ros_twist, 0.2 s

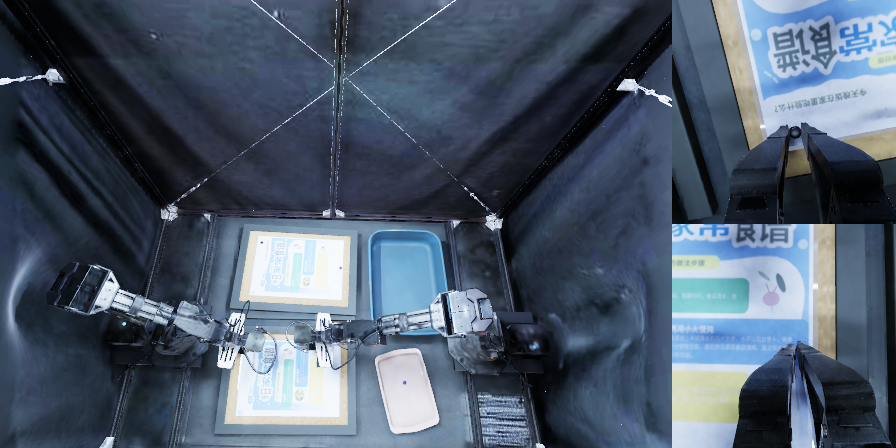R -27 72 25, -3 59 -81, 100 4 0, 0. L -38 250 32, -5 -31 -95, -99 14 0, 9. Camera -211 11 1238, 44 -2 -90, 2 -100 3

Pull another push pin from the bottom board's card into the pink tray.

right_twist: {linear: {x: 0.001, y: 0.001, z: 0.003}, angular: {x: 0.00, y: 0.00, z: 0.02}}
right_gripper: {position: 0.000}
left_twist: {linear: {x: -0.013, y: -0.033, z: 0.094}, angular: {x: -0.17, y: 0.02, z: -0.06}}
left_gripper: {position: 0.000}
